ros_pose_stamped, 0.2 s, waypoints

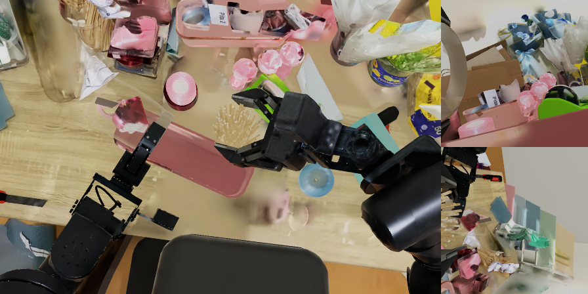R 315 28 397, 18 86 -47, 98 -21 0, 70. L 344 166 171, 92 -39 0, 9 21 -97, 94. Camera 149 20 1160, 17 2 -99, 14 -99 0
right_pose: {position: {x: 0.3153, y: 0.0279, z: 0.3971}, orientation: {x: -0.666, y: -0.540, z: -0.399, w: 0.326}}
right_gripper: {position: 0.0698}
left_pose: {position: {x: 0.3442, y: 0.1658, z: 0.1711}, orientation: {x: -0.319, y: 0.631, z: -0.540, w: 0.456}}
left_gripper: {position: 0.0944}

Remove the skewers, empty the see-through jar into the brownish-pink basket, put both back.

right_pose: {position: {x: 0.3154, y: 0.0277, z: 0.3969}, orientation: {x: -0.666, y: -0.540, z: -0.398, w: 0.326}}
right_gripper: {position: 0.0430}
left_pose: {position: {x: 0.3436, y: 0.1627, z: 0.1673}, orientation: {x: -0.268, y: 0.654, z: -0.503, w: 0.497}}
left_gripper: {position: 0.0695}
